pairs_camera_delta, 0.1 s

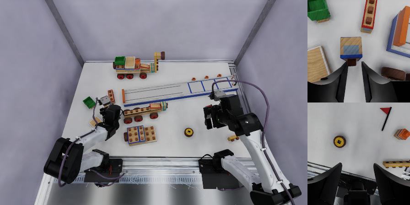R 288 89 828, -12 -6 99, 96 -25 11, 66. L -255 67 1015, -35 -41 84, 90 -41 17, 27. Camera 960, -2 -51 -86

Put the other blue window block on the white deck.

R: position x=+0 y=+0 z=+0 grip=+1 | L: position x=-5 y=+6 z=+9 rotation rx=-0.5 ry=-0.9 rz=+0.7 grip=-1
